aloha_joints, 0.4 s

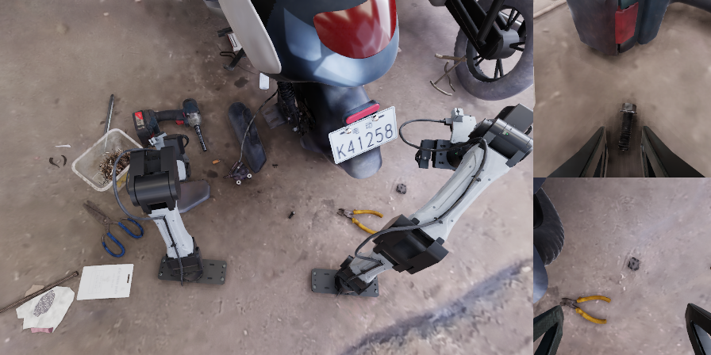R joints -41 91 112 -89 -17 -36, 275 -405 309, 47 -2 -88, -3 -100 1, 98. L joints 15 109 41 25 -22 -19, 392 401 13, 56 54 -63, 69 -72 0, 29. Camera -149 18 952, 46 1 -89, 7 -100 2
[0.266, 1.907, 0.719, 0.438, -0.383, -0.332, 0.29, -0.715, 1.588, 1.959, -1.546, -0.290, -0.633, 1.00]

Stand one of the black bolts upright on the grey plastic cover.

[0.266, 1.919, 0.738, 0.424, -0.387, -0.332, 0.14, -0.715, 1.588, 1.959, -1.546, -0.290, -0.633, 1.00]
